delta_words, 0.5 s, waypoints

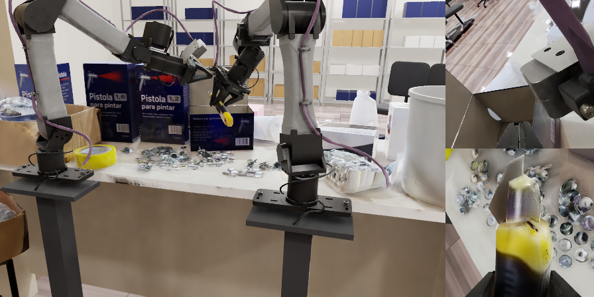R -16 206 1086, -57 81 16, 73 40 55, 26. L -45 132 1163, 88 30 36, 23 40 -89, 0. Camera 392, 0 30 95, 100 0 0

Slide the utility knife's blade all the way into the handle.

R up 5 away 5 tipaway 1 tipleft 1 close 10 L left 6 down 34 near 4 tipnear 4 tipleft 4
